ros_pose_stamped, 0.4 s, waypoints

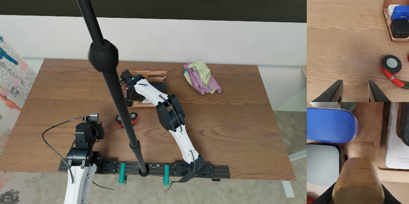R 389 75 79, 20 7 -98, 9 -99 -6, 33. L 193 252 146, 83 1 -56, 1 -100 0, 26. Camera -152 -36 1001, 49 0 -87, 3 -100 1
right_pose: {position: {x: 0.3892, y: 0.0751, z: 0.0791}, orientation: {x: -0.993, y: -0.042, z: -0.104, w: 0.033}}
right_gripper: {position: 0.0333}
left_pose: {position: {x: 0.1932, y: 0.2524, z: 0.1456}, orientation: {x: -0.884, y: -0.006, z: -0.468, w: 0.003}}
left_gripper: {position: 0.0263}

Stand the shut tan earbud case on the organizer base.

right_pose: {position: {x: 0.3930, y: 0.0710, z: 0.0730}, orientation: {x: -0.993, y: -0.038, z: -0.106, w: 0.022}}
right_gripper: {position: 0.0284}
left_pose: {position: {x: 0.1932, y: 0.2524, z: 0.1454}, orientation: {x: -0.884, y: -0.006, z: -0.468, w: 0.002}}
left_gripper: {position: 0.0260}
